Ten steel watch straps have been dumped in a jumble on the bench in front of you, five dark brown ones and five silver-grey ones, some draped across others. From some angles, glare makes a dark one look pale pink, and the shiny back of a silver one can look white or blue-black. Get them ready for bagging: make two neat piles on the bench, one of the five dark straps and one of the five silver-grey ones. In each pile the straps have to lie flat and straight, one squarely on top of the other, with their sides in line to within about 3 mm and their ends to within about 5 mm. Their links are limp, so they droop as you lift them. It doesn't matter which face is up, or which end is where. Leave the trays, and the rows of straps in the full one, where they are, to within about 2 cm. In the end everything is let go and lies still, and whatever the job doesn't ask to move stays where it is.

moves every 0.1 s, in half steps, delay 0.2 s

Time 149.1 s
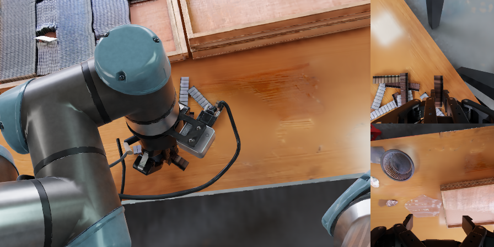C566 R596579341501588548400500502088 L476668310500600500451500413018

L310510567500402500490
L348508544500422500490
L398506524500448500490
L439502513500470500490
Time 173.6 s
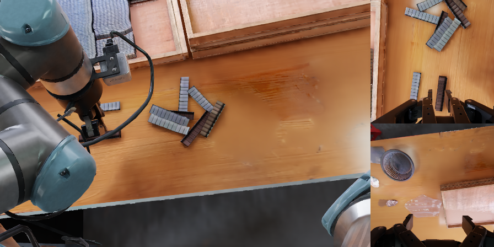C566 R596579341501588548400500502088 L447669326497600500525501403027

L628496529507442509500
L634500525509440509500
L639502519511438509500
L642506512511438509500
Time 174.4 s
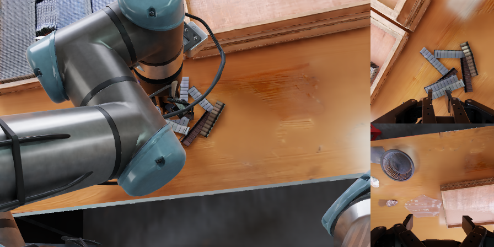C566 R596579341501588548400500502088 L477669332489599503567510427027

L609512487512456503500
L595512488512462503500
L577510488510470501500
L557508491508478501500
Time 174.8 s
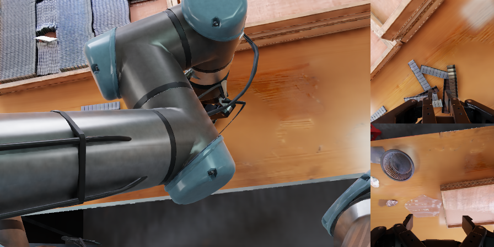C566 R596579341501588548400500502088 L492670331486599506581515444027

L537506493504486500500
L522504496502492500500
L512502499
L506500500
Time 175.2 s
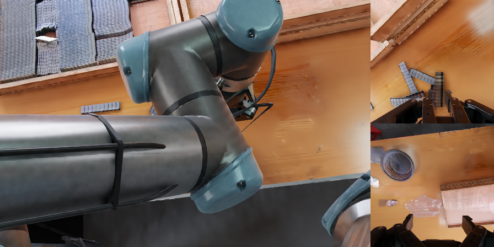C566 R596579341501588548400500502088 L499671330484598508587518453027

hold
hold
hold
hold
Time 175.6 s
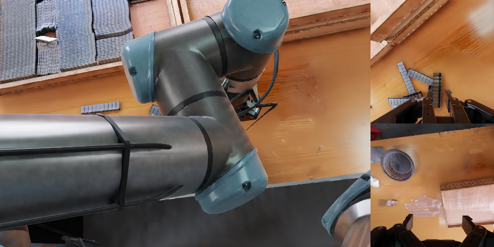C566 R596579341501588548400500502088 L500671330484598508587518454027

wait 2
L496512502504502494500
L496522504511502487500
L494524503511502487500
L494528505513502483500
L494530505513502483500
L494530505513502483500
L496522504511502487500
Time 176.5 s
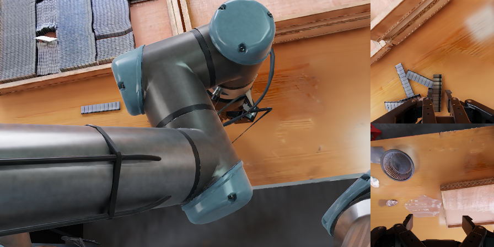C566 R596579341501588548400500502088 L499675330490599513588515454027

L496516502507502491500
L498508500504500494500
L498504500
hold
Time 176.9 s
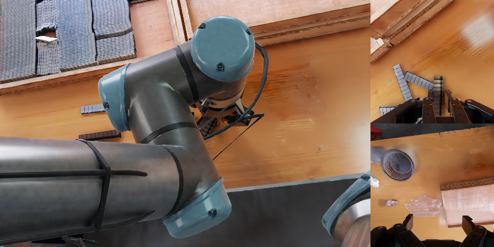C566 R596579341501588548400500502088 L499677331496598517588512454027

hold
L500500500500500500482
L500500500500500500482
L500500500500500500482
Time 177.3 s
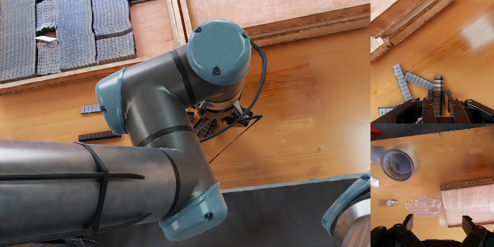C566 R596579341501588548400500502088 L499677331496598518588512454027

hold
L500462500500500500490
L500422500500500500491
L500424500500500500491
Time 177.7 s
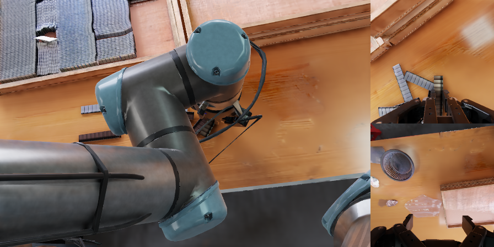C566 R596579341501588548400500502088 L499677331496598518588512454017

L502438500500500500492
L500462500
L500480500
L500490500
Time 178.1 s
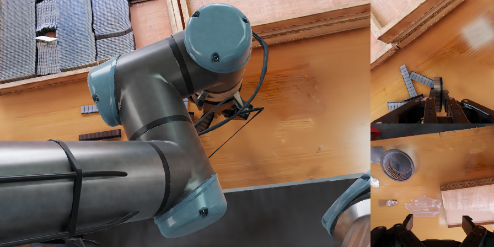C566 R596579341501588548400500502088 L499670331496598518588512454017

L502494500
hold
hold
hold
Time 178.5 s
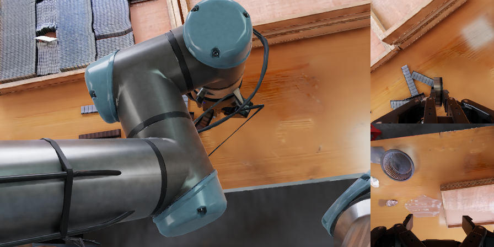C566 R596579341501588548400500502088 L499668331496598518588512454017

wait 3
L496502502
L488502503500506502490
L474502504498512504490
L455500506496520506490
L437498509494526505490
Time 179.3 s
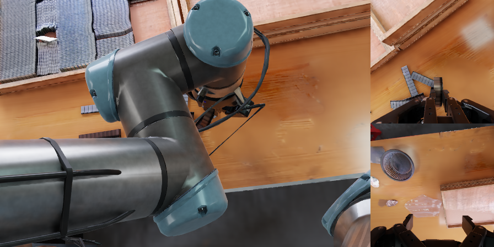C566 R596579341501588548400500502088 L498668331496598518588512453017

L421496508491534507490
L405496508489540507490
L393496505487546507490
L383496502487552507490
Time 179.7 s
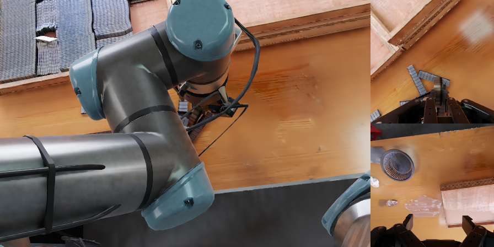C566 R596579341501588548400500502088 L492667332496599516582512445017

L376498498485556507490
L372500492486560505490
L371502485486560505490
L371502481486562503490
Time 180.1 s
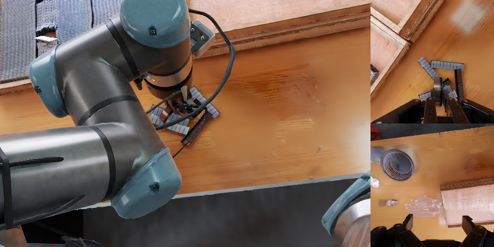C566 R596579341501588548400500502088 L477667332496599511566511426017

L374504476486562501490
L380506472488560501490
L388506469488558499490
L396508465490554497490
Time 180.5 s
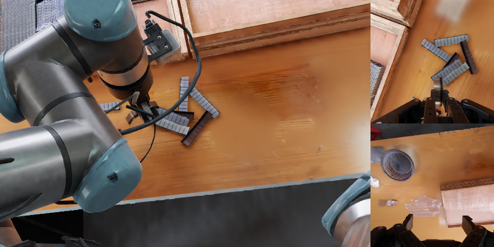C566 R596579341501588548400500502088 L464667331496600507548507413017

L406508466490550497490
L418508467492546497490
L432508470492540497490
L446508473494532498490
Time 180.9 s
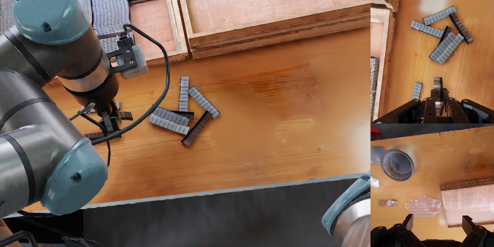C566 R596579341501588548400500502088 L450668327499600502524503403017

L459506481496522498490
L473504486498514498490
L485502491498508500490
L491502493
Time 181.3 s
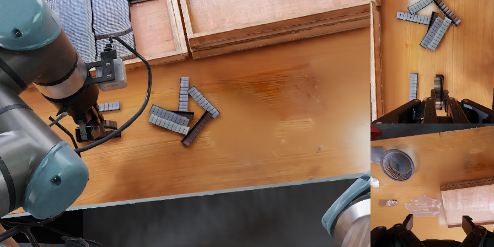C566 R596579341501588548400500502088 L444668324500600501513501401017

L494502496
L496502498
hold
hold
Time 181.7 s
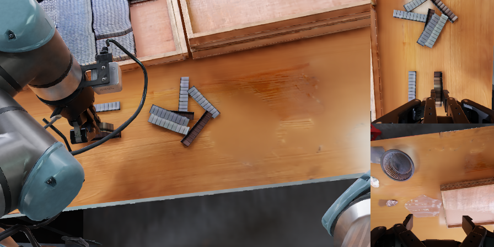C566 R596579341501588548400500502088 L443668324500600500510500401017

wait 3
L502512500
L502524500
L504532500
L504528500
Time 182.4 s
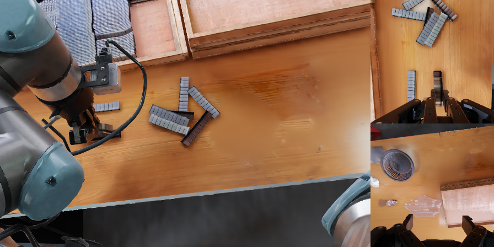C566 R596579341501588548400500502088 L443669323500600500510500401017

L504528500
L504528500
L504528500
L502528500
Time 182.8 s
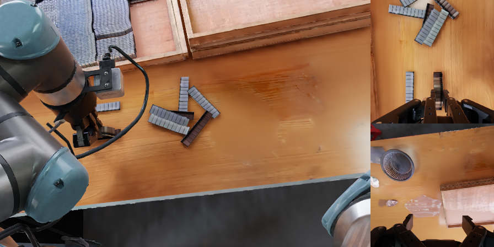C566 R596579341501588548400500502088 L443673323500600500510500401017

L502520500
L502514502
L502506502500500500514
L502502502500500500510
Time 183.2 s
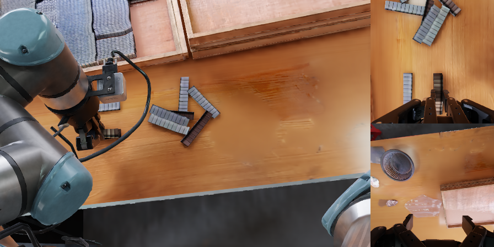C566 R596579341501588548400500502088 L443676323500600500510500401017

L502470502500500500510
L502440502500500498510
L502440502502500498508
L502452502
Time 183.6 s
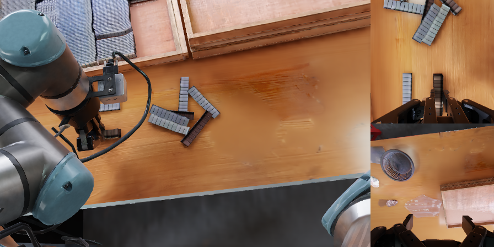C566 R596579341501588548400500502088 L443676323499600499510499401024

L500470500
L500482500
L500490500
L502494502
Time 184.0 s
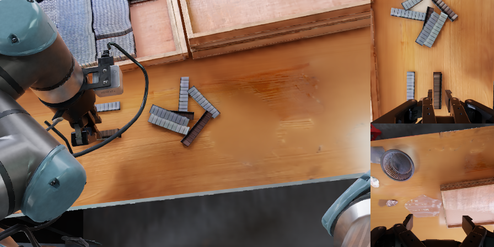C566 R596579341501588548400500502088 L443670323500600500510500401027

L502496502
hold
hold
hold
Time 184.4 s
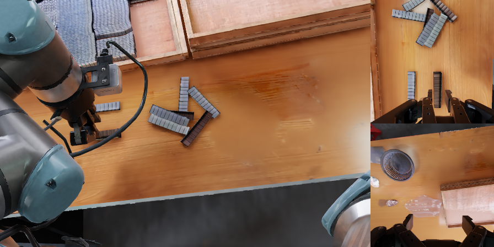C566 R596579341501588548400500502088 L443669323500600500510500401027

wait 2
L506500502498504500500
L527498514498516500500
L556494529500534500500
L593490546500556500500
L628492559500576500500
L659496565500592500500
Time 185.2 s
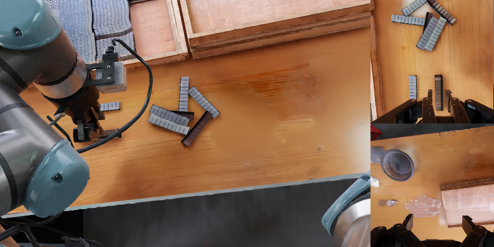C566 R596579341501588548400500502088 L447668326500600500502500400027

L683504567500604500500
L697512564500608500500
L698520554500608500500
L687528543500600500500
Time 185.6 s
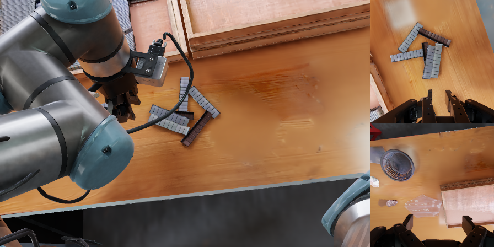C566 R596579341501588548400500502088 L467668334500600500464500407027

L662530531500584500500
L625526520500564500500
L583518513500542500500
L548512506500524500500
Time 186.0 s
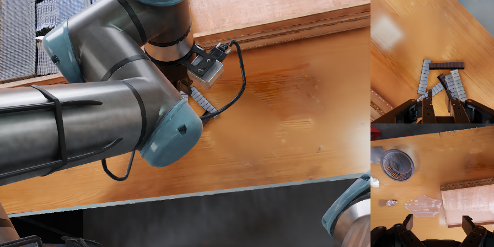C566 R596579341501588548400500502088 L486670339500600500433500426027

L524506502500512500500
L512502501500506500500
L506502500
hold
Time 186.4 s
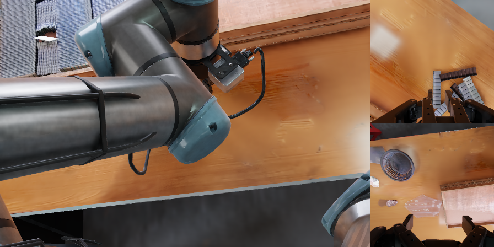C566 R596579341501588548400500502088 L494672340500600500424500435027

hold
hold
hold
hold
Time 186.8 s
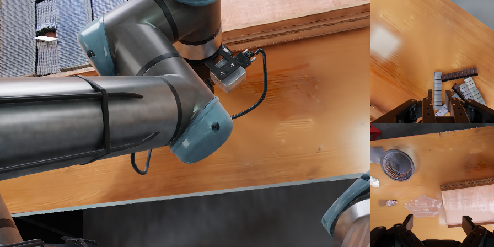C566 R596579341501588548400500502088 L494672340500600500423500436027

L498512500
L498524500
L498534500500498500500
L496540500
L496538500500496500500
L496528500
L496520500
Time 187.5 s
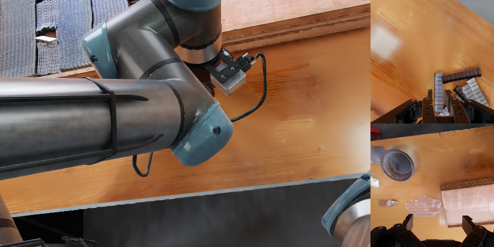C566 R596579341501588548400500502088 L494676340500600500423500436027

L496512500
L498506500
L498504500
hold
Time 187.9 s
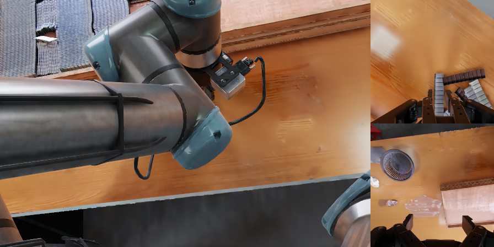C566 R596579341501588548400500502088 L494678340500600500424500435027

L498502500500500502482
L498500500500500502482
L498500500500500500482
hold
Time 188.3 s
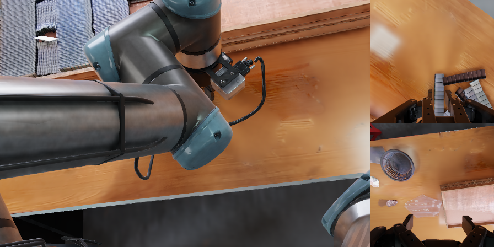C566 R596579341501588548400500502088 L494679340500600500424500435027

L500456500500500500491
L500414500500500500491
L502416500500500500491
L502430500
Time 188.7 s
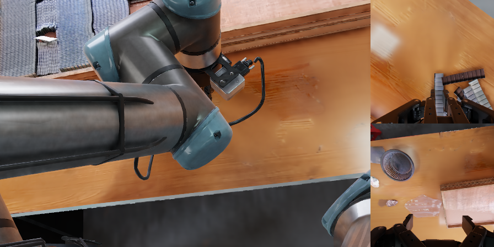C566 R596579341501588548400500502088 L494677340499600500424500435017

L502456500
L502476500
L502488500
L502492500
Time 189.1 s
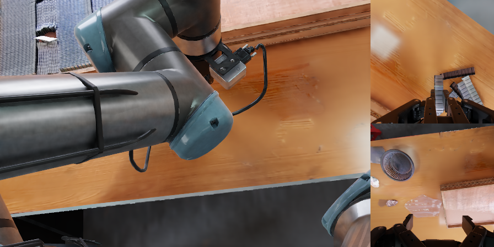C566 R596579341501588548400500502088 L494669340499600500424499435017

L502496500
hold
hold
hold
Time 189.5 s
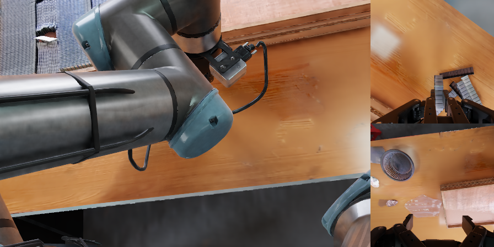C566 R596579341501588548400500502088 L494668340500600500424500435017

hold
L486500503500492500490
L447498512500472500490
L390496519500444500490
L330496520500414500490
L282496514500388500490
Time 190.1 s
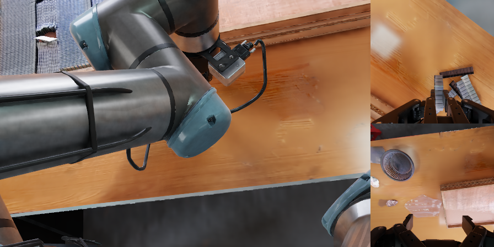C566 R596579341501588548400500502088 L492668340500600500427500432017

L255500500500372500490
L254504486498368500490
L277506474498380500490
L328508472498404500490
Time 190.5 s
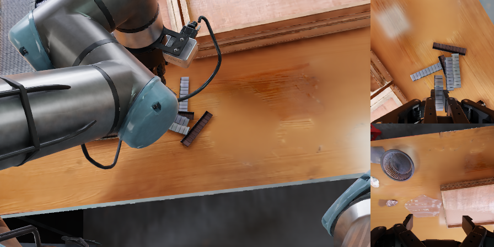C566 R596579341501588548400500502088 L465667343500600500468500405017

L386506475500436500490
L431506482500462500490
L465504489500480500490
L480504494500490500490
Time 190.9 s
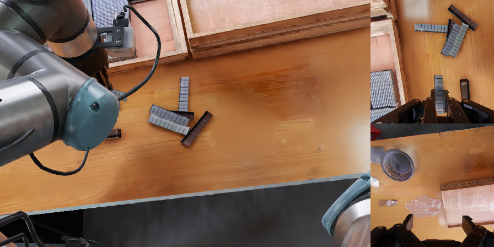C566 R596579341501588548400500502088 L446667340500600500505500400017

L490502497
L494502498
hold
hold
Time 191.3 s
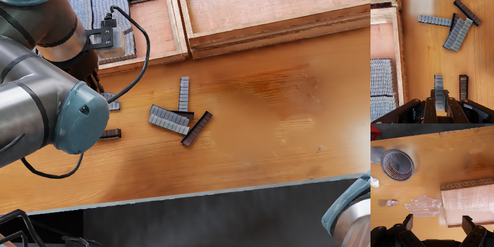C566 R596579341501588548400500502088 L444668339500600500509500400017

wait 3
L502508500
L502516500
L498524500
L494528500
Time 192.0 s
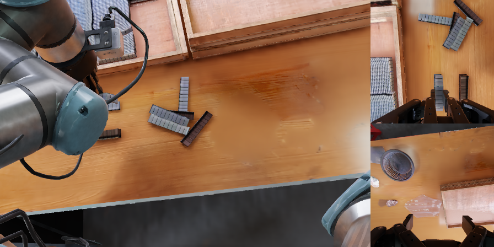C566 R596579341501588548400500502088 L443668339500600500509500400017

L490530499
L488532499
L490532499
L490532499
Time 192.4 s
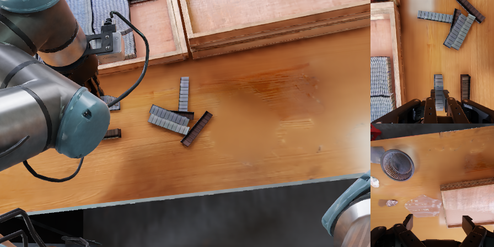C566 R596579341501588548400500502088 L443671339500600500509500400017

L492532499
L494530500
L496524500
L498516500
